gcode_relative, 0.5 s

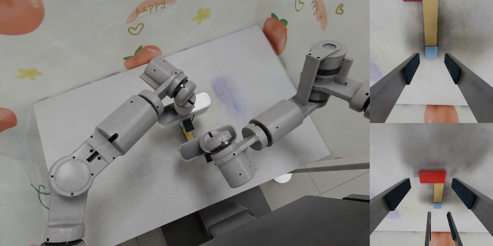R 303 -22 49, 14 0 -99, -1 100 -1, 78. L 407 0 51, 7 0 -100, 0 100 0, 46. Camera 216 73 833, 22 -9 -97, -39 -92 0

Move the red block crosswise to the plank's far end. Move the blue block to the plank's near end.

T1 G91 G1 X0.9 Y3.9 Z-15.7 A0.0 B-0.1 C0.0 S77.4
T2 G91 G1 X-3.4 Y-2.9 Z-17.2 A-0.1 B0.1 C0.0 S45.7
